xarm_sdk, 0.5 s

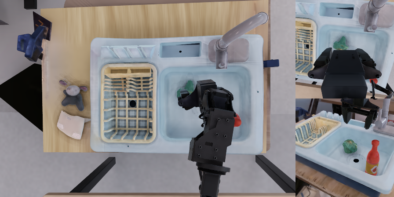R 335 -46 121, 18 12 -98, 7 -99 -10, 55. Camera 348 -14 739, -2 12 -99, -5 -99 -12
arm.set_servo_cartesian([334.7, -46.0, 120.8, -173.9, -11.0, 2.9])
arm.set_gripper_position(831)

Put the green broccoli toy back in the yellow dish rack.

arm.set_servo_cartesian([335.4, -37.4, 89.8, -169.9, -2.8, 4.1])
arm.set_gripper_position(850)
